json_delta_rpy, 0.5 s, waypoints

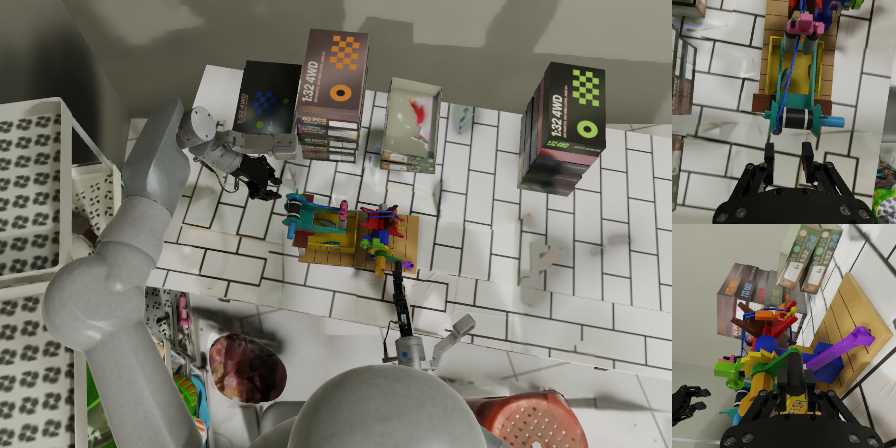R 417 -93 82, 99 13 -6, -2 -26 -96, 15. L 566 173 211, 1 -51 -86, -100 -1 0, 25. Camera 68 54 1236, 38 -1 -93, 2 -100 2

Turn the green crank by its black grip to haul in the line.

{"right": {"position": {"x": -0.5, "y": 0.6, "z": 0.3}, "grip": 0.41}, "left": {"position": {"x": 0.0, "y": 0.0, "z": 0.1}, "grip": 0.37}}
